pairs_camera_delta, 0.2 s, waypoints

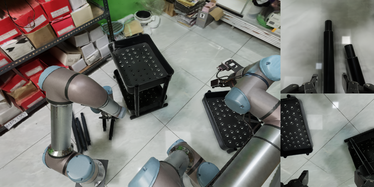R 399 -36 758, 1 12 99, -100 -4 2, 88. L -230 209 1246, -1 75 66, -100 -2 1, 49. Camera 1209, 0 -55 -83

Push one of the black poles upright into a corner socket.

L: position x=+1 y=+20 z=+16 rotation rx=-0.1 ry=-0.1 rz=+0.1
